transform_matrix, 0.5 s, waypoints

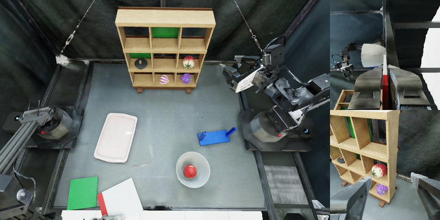R 140 -234 310, 83 53 -17, 54 -84 -1, 61. L -344 141 2, 25 -97 0, 1 0 -100, 5. Camera -259 -7 723, 46 -1 -89, 1 -100 2
right matrix: 0.151 0.540 0.828 0.140 0.089 -0.841 0.533 -0.234 0.985 -0.006 -0.175 0.310; gripper: 0.061
left matrix: -0.968 0.014 0.250 -0.344 -0.250 -0.001 -0.968 0.141 -0.013 -1.000 0.004 0.002; gripper: 0.005

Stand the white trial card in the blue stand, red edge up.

right matrix: 0.192 0.615 0.765 0.133 0.060 -0.785 0.616 -0.204 0.980 -0.072 -0.187 0.294; gripper: 0.054
left matrix: -0.967 0.014 0.254 -0.348 -0.254 0.005 -0.967 0.141 -0.015 -1.000 -0.001 0.022; gripper: 0.000
